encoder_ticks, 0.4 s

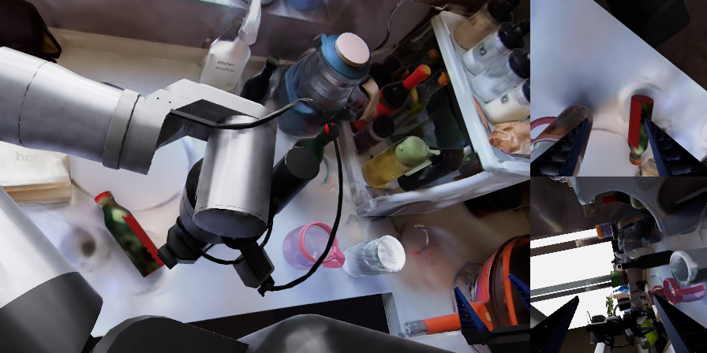R joints 50 -45 -28 -117 -159 59 -100, 236 -303 258, 78 62 -6, -14 9 -99, 96. L joints -59 72 -56 -144 82 85 128, 199 167 130, -10 -10 -99, -83 56 3, 72. Camera 63 243 709, 44 -25 -86, 19 -91 36
2617,1539,1726,713,243,2719,910,96,1373,2872,1412,415,2982,3013,3507,72

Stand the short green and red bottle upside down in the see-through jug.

2617,1539,1726,713,243,2719,910,96,1468,2953,1399,434,2921,3024,3650,69
